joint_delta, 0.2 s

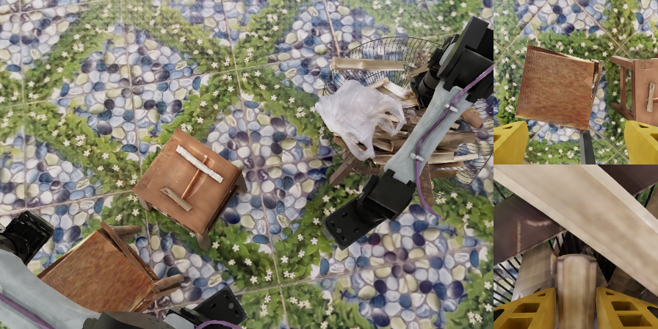R joints -65 146 82 -19 6 43, 164 -625 289, -5 -15 -99, -95 31 0, 24. L joints 29 90 79 -61 3 8, 301 392 616, 28 10 -96, 35 -94 1, 64. Camera 25 86 1348, 24 -16 -96, -55 -83 0

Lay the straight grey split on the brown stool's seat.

R495438497447508494495 L500500500500500500499
